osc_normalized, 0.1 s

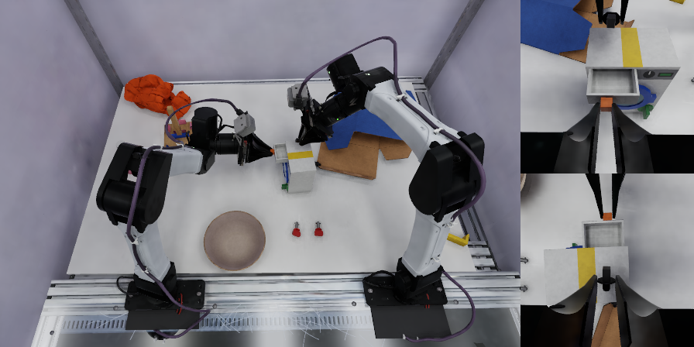R 365 -59 178, -2 75 -66, 100 4 1, 17. L 362 32 126, 9 -98 -14, -100 -10 1, 12. Camera -137 47 855, 50 1 -86, -1 -100 -2

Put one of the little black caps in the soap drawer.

[0.001, 0.046, -0.027, -0.008, 0.008, 0.021, 0.99, 0.000, 0.000, 0.000, 0.000, 0.000, 0.000, 1.00]
